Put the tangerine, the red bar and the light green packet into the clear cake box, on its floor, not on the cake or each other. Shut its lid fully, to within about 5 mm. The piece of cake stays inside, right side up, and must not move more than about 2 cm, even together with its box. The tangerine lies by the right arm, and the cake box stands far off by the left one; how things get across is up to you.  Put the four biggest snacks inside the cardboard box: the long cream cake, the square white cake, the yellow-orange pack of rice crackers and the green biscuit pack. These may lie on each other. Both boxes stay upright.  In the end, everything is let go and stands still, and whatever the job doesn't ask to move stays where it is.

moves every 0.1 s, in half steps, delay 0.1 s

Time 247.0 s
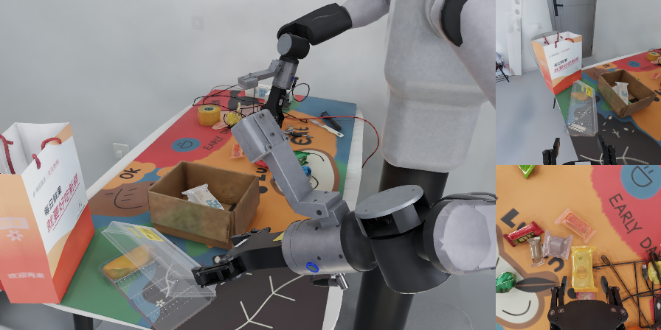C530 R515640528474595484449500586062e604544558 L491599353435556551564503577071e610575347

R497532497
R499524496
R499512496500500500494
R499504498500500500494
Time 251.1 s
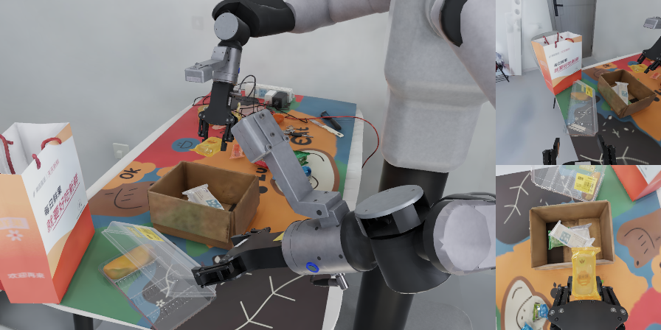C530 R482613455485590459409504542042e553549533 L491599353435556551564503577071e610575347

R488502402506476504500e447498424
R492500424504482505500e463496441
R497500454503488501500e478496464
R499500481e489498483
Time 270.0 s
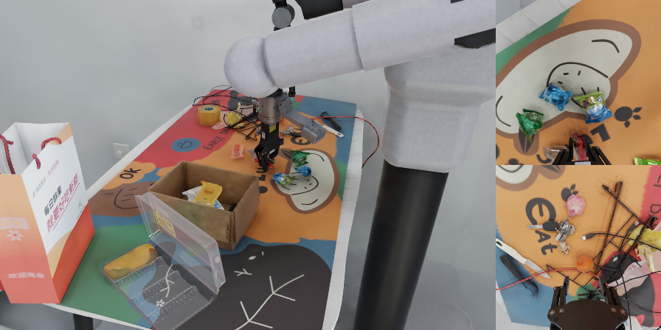C530 R529627568500600500404500529055e604533560 L516639487500599513432510427019e506547403

L494378507
L496378506
L496378506e485400495
L479398472498488501500e486392475
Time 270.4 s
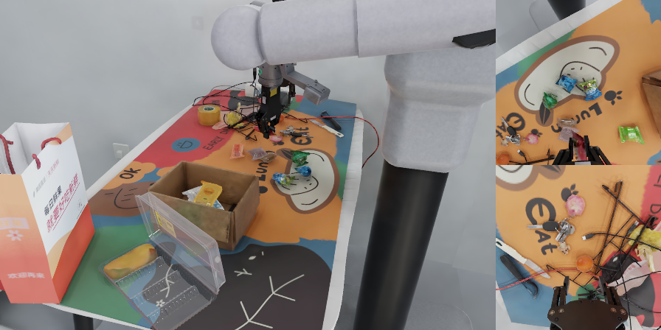C530 R529627568500600500404500529055e604533560 L517613488502599514432512427019e502533399

L451418433491476504500
L445430412486472503500
L453430415488472502500e500418438
L454428419490472502500e508408441
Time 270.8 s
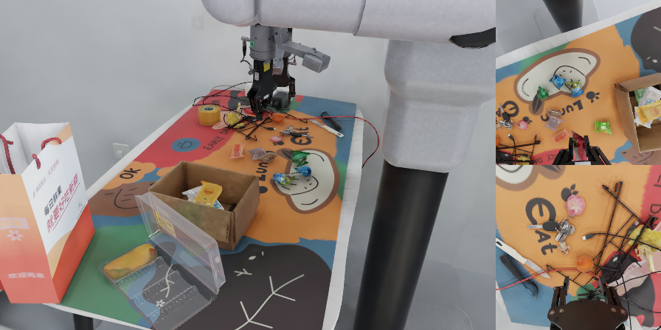C530 R529627568500600500404500529055e604533560 L510598473500600506446505416019e501517391

L446428414489472504500
L466456449493482503500
L488484485498494501500e505480490
Le503490501
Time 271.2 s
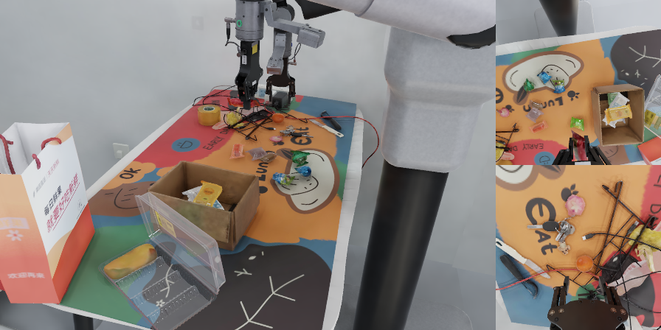C530 R529627568500600500404500529055e604533560 L503589462498600500457500410019e502507383

hold
hold
hold
L482504486500492500500e500498489
L436516445497474497500e502494461
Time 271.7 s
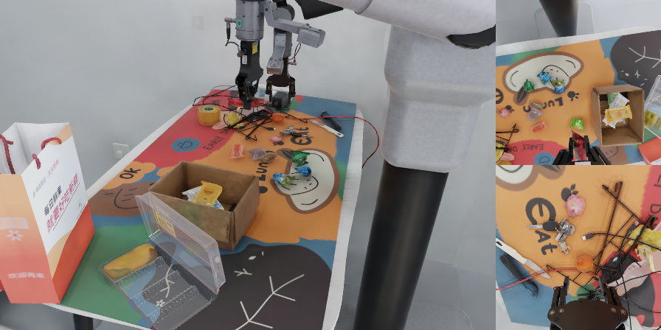C530 R529627568500600500404500529055e604533560 L503589462498600500458500409019e502505382

L380530383493450494500e508492424
L344540322493428492500e517492393
L340546272495414491500e529496373
L360550239496408491500e542502368
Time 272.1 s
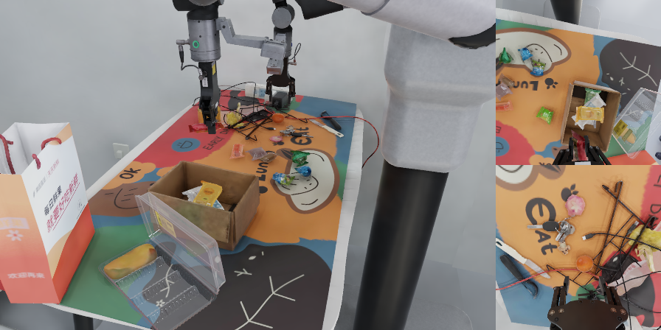C530 R529627568500600500404500529055e604533560 L480595436504600497494498400019e505504367

L397554231498410490500e550508374
L439552249501420491500e555514391
L474546298502436493500e549514415
L495530374502460495500e534510449
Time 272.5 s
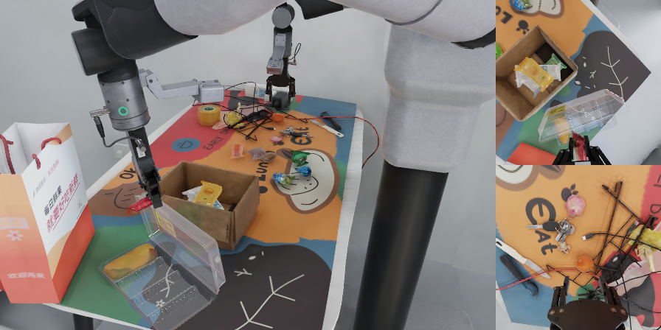C530 R529627568500600500404500529055e604533560 L462606387511599502550496413019e513506345

L500512449501484497500e516504479
L500502489
hold
hold
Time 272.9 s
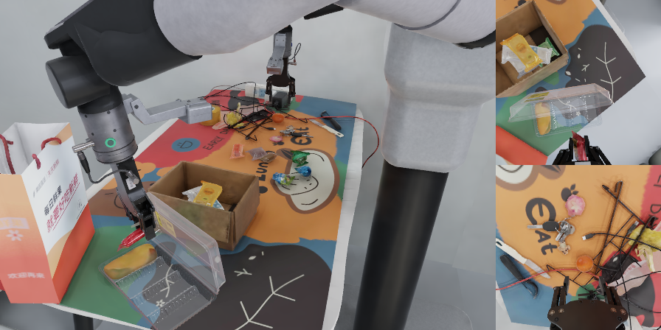C530 R529627568500600500404500529055e604533560 L462608376513599504560496420019e517508340

hold
L503526503e496514500
L512584510e486544503
L527632513e481568505
L533620509e484562504
L522562502e494532502
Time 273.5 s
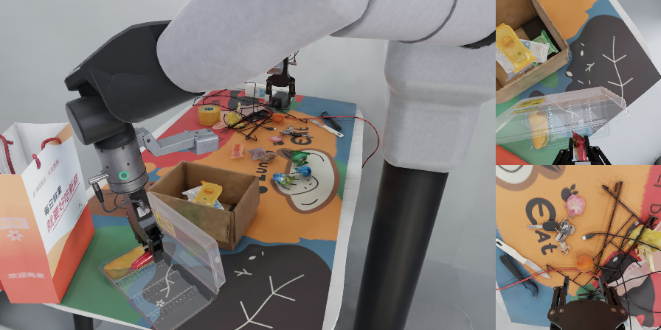C530 R529627568500600500404500529055e604533560 L464625378512599504559496420019e514515340

L507516502
hold
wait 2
L501512502
L501524504
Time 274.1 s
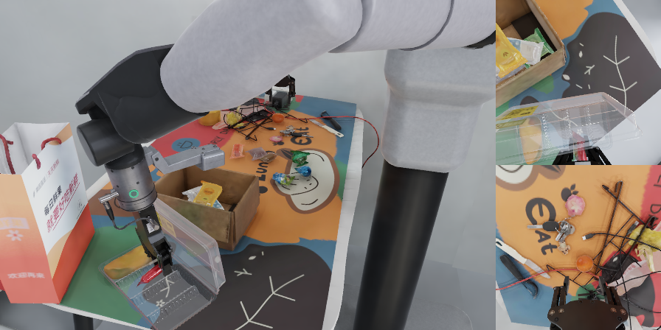C530 R529627568500600500404500529055e604533560 L465630379512599504560496420019e514519341

L505530502
L505530502e503536492
L505532502e505540490
L508534505
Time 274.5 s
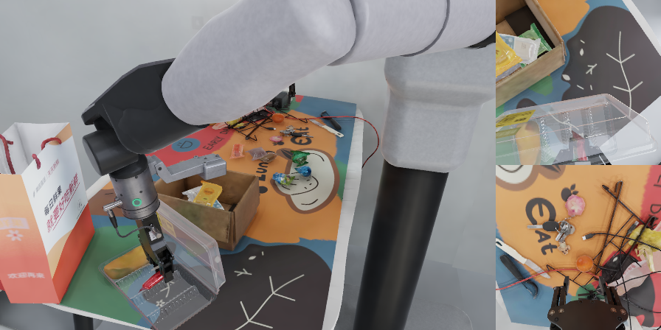C530 R529627568500600500404500529055e604533560 L466635379512599503559496419019e513522341

L508532503
L505526502
L503514501500500500514
L501506497500500500514
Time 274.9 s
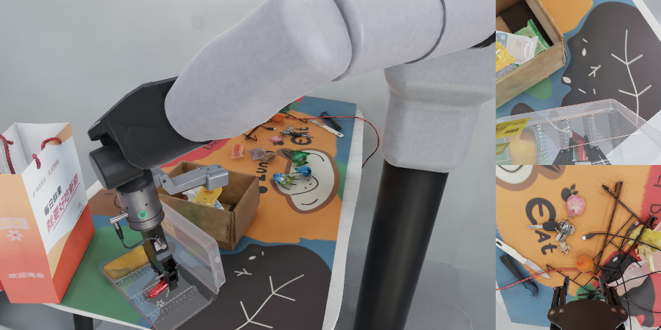C530 R529627568500600500404500529055e604533560 L467640380513599504560496420021e513526341

L499502498500500500511
hold
hold
hold
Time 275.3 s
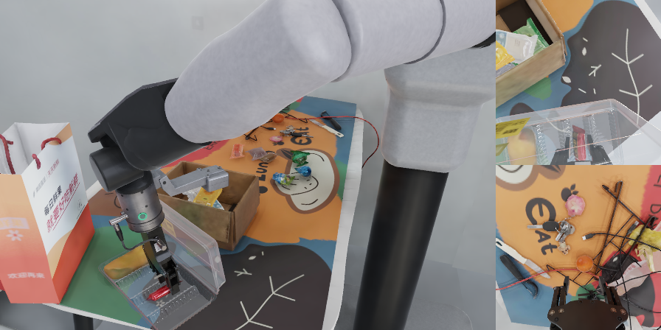C530 R529627568500600500404500529055e604533560 L467641380512599504560496420032e513526341

hold
L496456495
L489410489
L479396489501498502514
L477408490501500504514
L480416488501500502523
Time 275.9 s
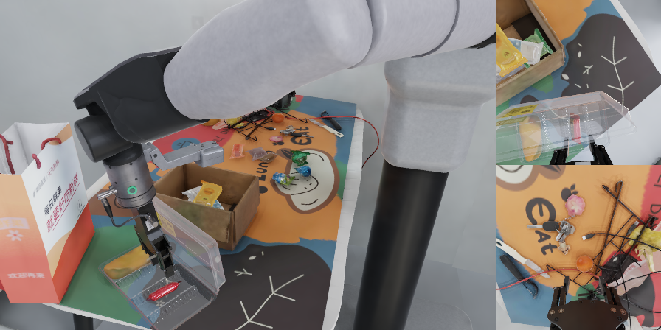C530 R529627568500600500404500529055e604533560 L465626377513599503560495420040e516521338

L480414488503500501516
L492420531497498508510
L504426571492496512500
L517426601490502512500
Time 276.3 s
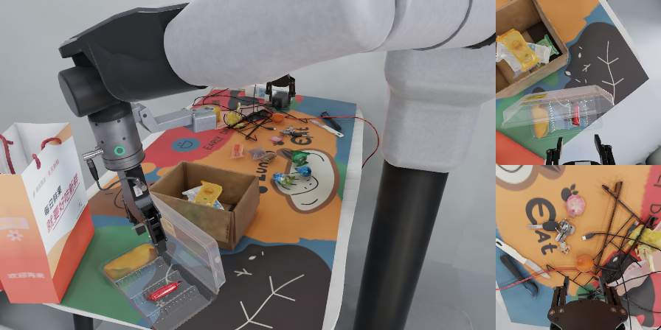C530 R529627568500600500404500529055e604533560 L463610379511599501562494421060e518515336

L516426599490502512500e483440539
L511454562495502508500e490454530
L500484517
L500502496
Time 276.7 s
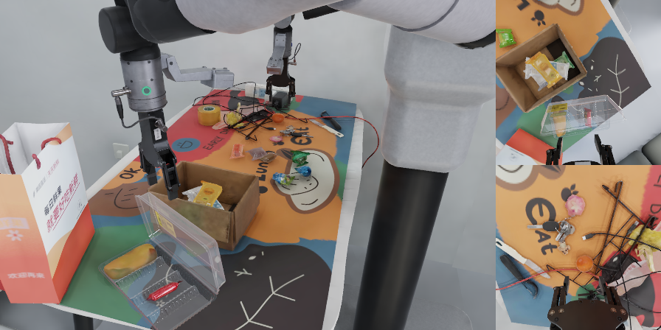C530 R529627568500600500404500529055e604533560 L466599394504600496561495421060e516507341

hold
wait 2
L496502506e494500507
L485502534497496503500e479500529
L472506577497492508500e461502560
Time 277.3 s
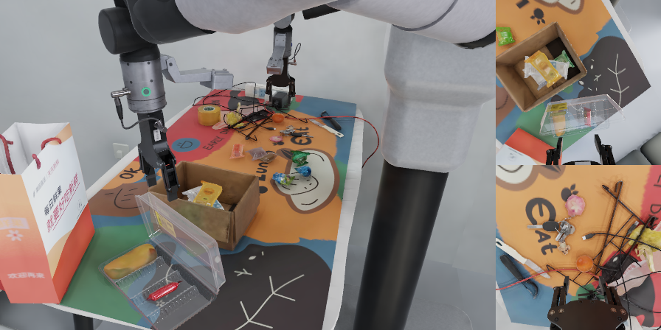C530 R529627568500600500404500529055e604533560 L464600396503600495563494423060e513507345

L469514621497490510500e447510591
L481526657497490510500e441522615
L503536687501490508500e444534635
L532544708506490504500e456546643
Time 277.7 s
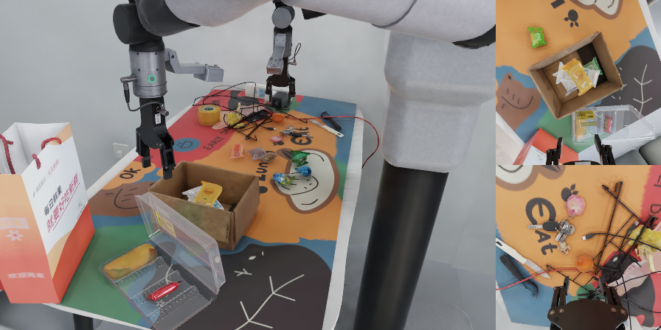C530 R529627568500600500404500529055e604533560 L459604425496600493570498429060e505511364

L560548708508488499500e471556644
L584548697509488495500e487562635
L593542670508490493500e499558616
L586530630507492491500e506546590
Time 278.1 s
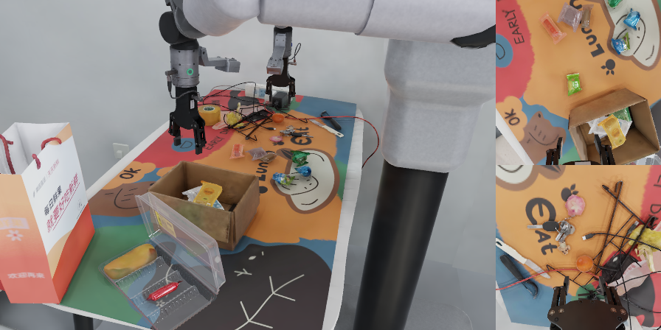C530 R529627568500600500404500529055e604533560 L471612459496600497576501435060e500519386

L558518579504494494500e507528553
L525506533e504512522
L507502508
hold
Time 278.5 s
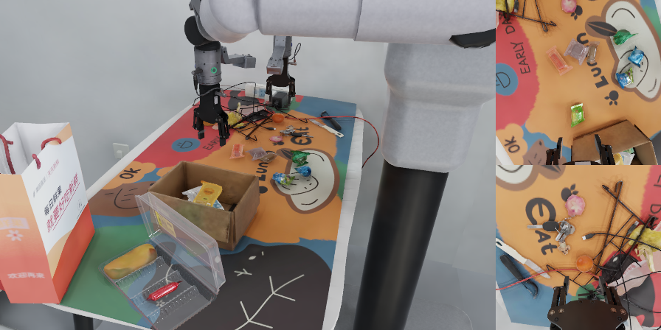C530 R529627568500600500404500529055e604533560 L480615472500600499578500438060e501525397

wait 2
L499536503e502520506
L499604503e507556519
L505626496e510568522
L512576491e507540512
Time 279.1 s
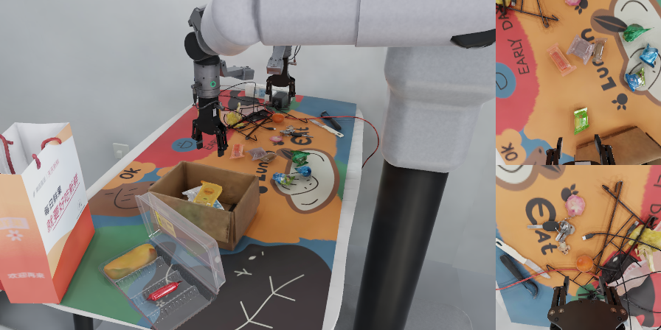C530 R529627568500600500404500529055e604533560 L479626473499600501578501438060e502530399

L506520498
hold
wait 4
L499512496500496500500
L498524494500490500500
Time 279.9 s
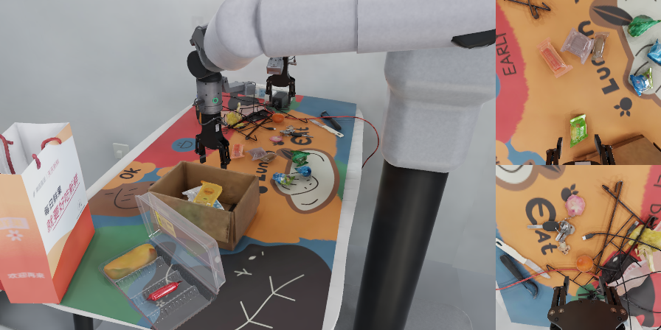C530 R529627568500600500404500529055e604533560 L480632473499600500579500438060e503535400

L502532493499486498500
L503532497501492497500
L504530500
L504530500
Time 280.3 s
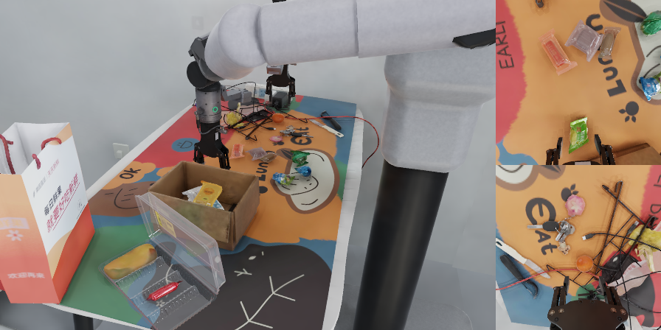C530 R529627568500600500404500529055e604533560 L480638472500600500582500443060e503538401

L502530499
L501532497
L501524497
L502512499498500501494
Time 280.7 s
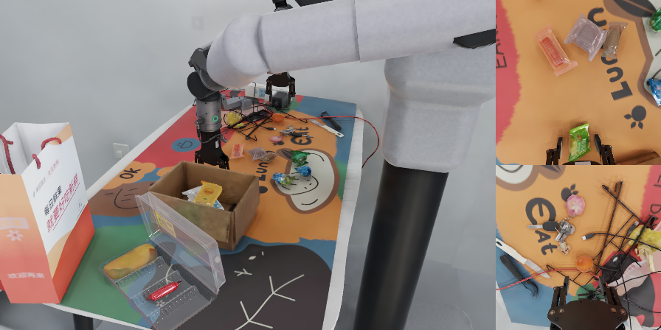C530 R529627568500600500404500529055e604533560 L480643472500600500582500443060e504542402

L500504500498500501494
L502502499500500500487
L501502497500500500487
L501502497500500500487
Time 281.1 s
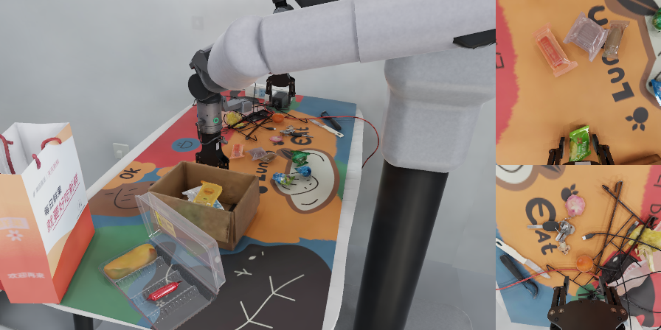C530 R529627568500600500404500529055e604533560 L480644472500600500582500443046e504542402

L501500497500500500487
L501500497500500500487
L499500498500498500487
L500500500500498500487
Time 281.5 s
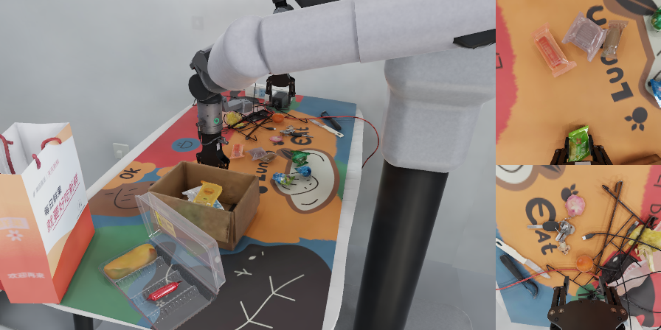C530 R529627568500600500404500529055e604533560 L480644472500600500582500443030e504542402

L500500500500500500487
L500500500500500500487
L500500500500500500494
L500500500500500500494
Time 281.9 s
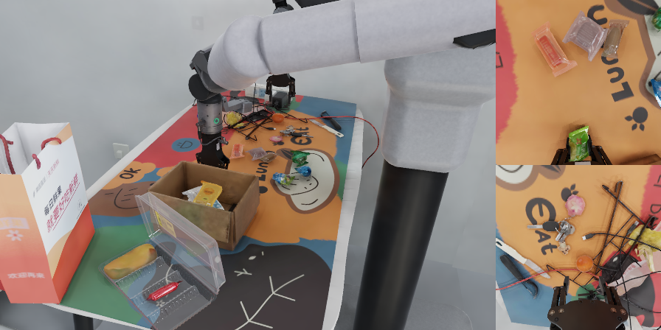C530 R529627568500600500404500529055e604533560 L480644472500600500582500443028e504542402

L500466500500500500494
L500430500500500500504
L497408503
L494408502
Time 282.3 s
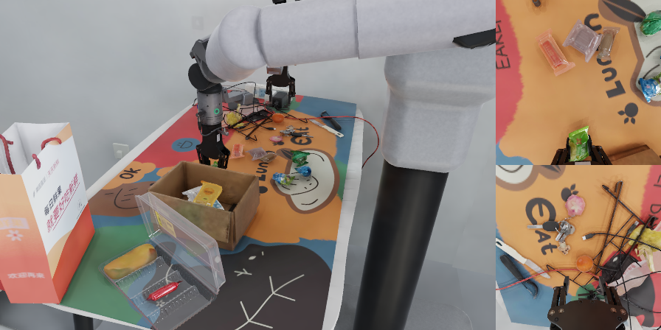C530 R529627568500600500404500529055e604533560 L481636471500600499582500443028e503537400

L496410501
L496408501
L485416467501502502500
L474424431500504504500
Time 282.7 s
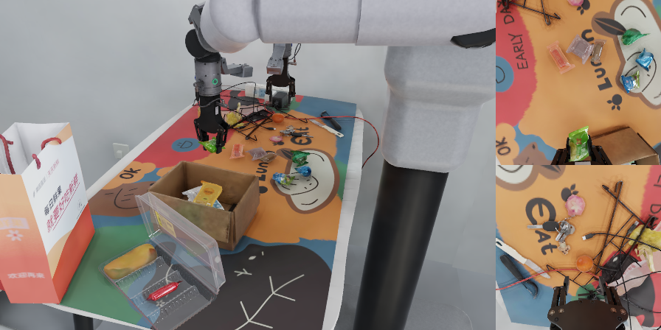C530 R529627568500600500404500529055e604533560 L480619471500600500582500443028e501526395

L464428407500504506500e498420415
L467428408500506506500e505416419
L461426404498506507500
L466428406498504505500
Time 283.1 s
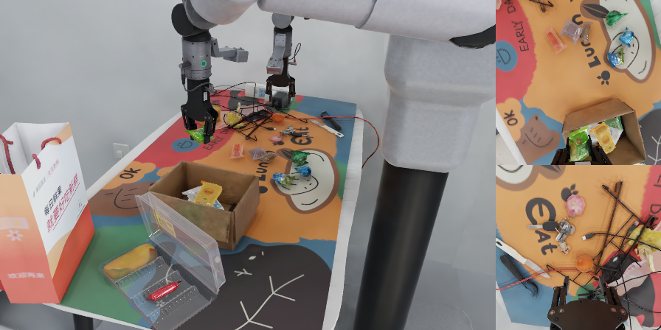C530 R529627568500600500404500529055e604533560 L475605454497600500580502439028e501513381

L479458444
L493484481e508478486
Le503488501
hold
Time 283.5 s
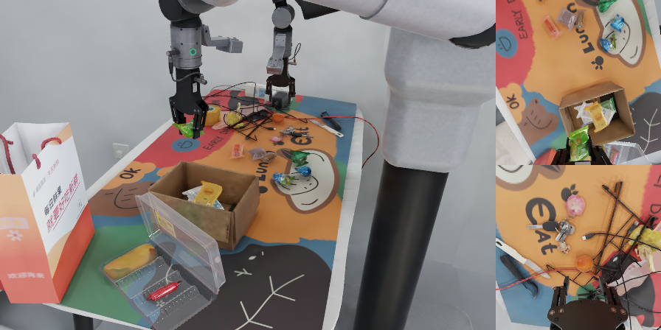C530 R529627568500600500404500529055e604533560 L471597445495600499579503439028e503507372

hold
hold
L495502493e502500493
L477504474501502502500e504500481
L454506447503504501500e505500464
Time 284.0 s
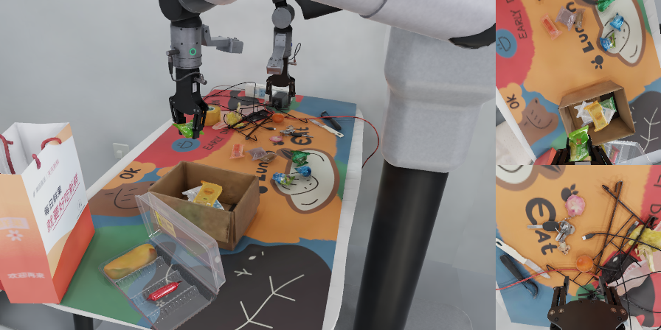C530 R529627568500600500404500529055e604533560 L471598444495600499578504438028e503506371

L436508417503504501500e510502449
L429512392501506502500e515502439
L432516372500506500500e519504433
L439518356499506498500e523506431
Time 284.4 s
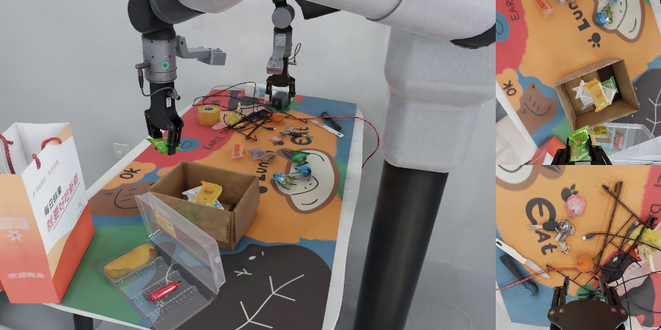C530 R529627568500600500404500529055e604533560 L459600427494600501574505433028e505507362

L450520348499506498500e527508430
L466520350499506496500e530508433
L483522359498506494500e529510442
L494520378498506494500e526510451
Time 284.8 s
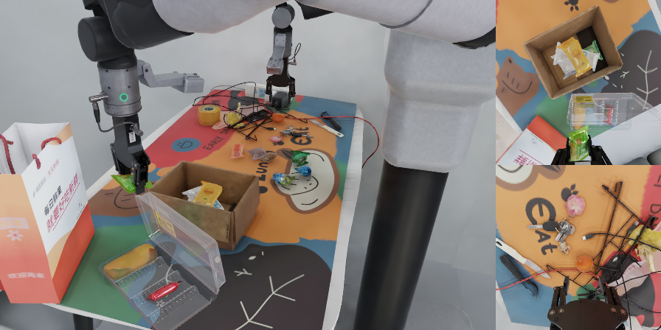C530 R529627568500600500404500529055e604533560 L451604399497600501569503428028e510508349

L502516405498504494500e522508462
L504510443e515504477
L501504476e506502489
L500500494
